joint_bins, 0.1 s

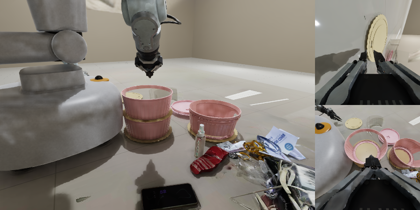R joints -49 -14 -50 113 44 29 -11, 219 -312 311, 41 61 -68, 83 -56 0, 0. L joints 55 -30 52 -55 -147 9 46, 269 431 51, 68 -39 -62, 54 -31 78, 19. Camera -122 -864 445, 52 77 -36, 83 -56 0

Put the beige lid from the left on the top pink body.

128 128 128 128 128 128 128 0 128 128 128 128 128 128 128 56
